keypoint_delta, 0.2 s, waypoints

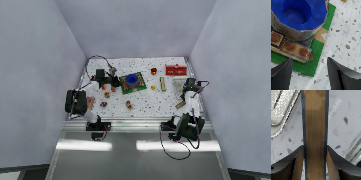R 367 832 383, 46 87 20, 52 -8 -85, 31. L -174 806 558, 81 43 40, 56 -35 -75, 48. Camera 932, -4 86 51, 100 5 0

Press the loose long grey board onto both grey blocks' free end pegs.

R489488514495496502473499564 L523449460493522460512532441
